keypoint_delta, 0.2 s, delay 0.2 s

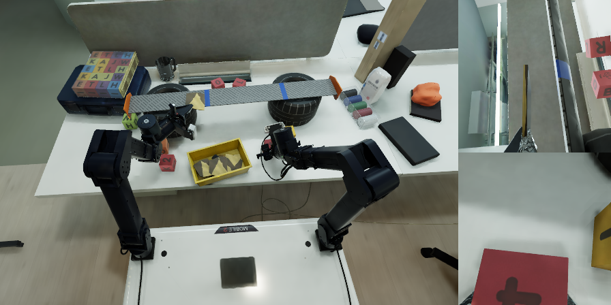R 148 823 558, -19 72 66, 96 -1 29, 44. L -163 681 647, 67 -5 74, -9 98 15, 0. Camera 858, -2 84 55, 100 3 0

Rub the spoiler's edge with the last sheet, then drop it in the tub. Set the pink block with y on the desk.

R499500500511500505490500498 L500500500500495499500504501
